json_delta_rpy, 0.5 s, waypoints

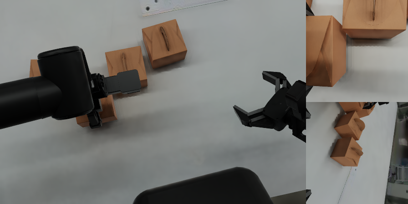R 287 -214 166, 69 55 -48, 60 -80 -5, 102. L 344 155 85, 1 1 -100, -100 -2 -1, 93. Camera 148 39 1050, 17 -4 -98, -20 -98 0

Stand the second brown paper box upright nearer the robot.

{"right": {"position": {"x": -38.5, "y": 64.9, "z": -32.1}, "rotation": {"roll": 1.8, "pitch": -2.1, "yaw": 10.8}, "grip": 0.95}, "left": {"position": {"x": -59.1, "y": -29.3, "z": -2.1}, "rotation": {"roll": -0.4, "pitch": 0.2, "yaw": -1.1}, "grip": 0.83}}
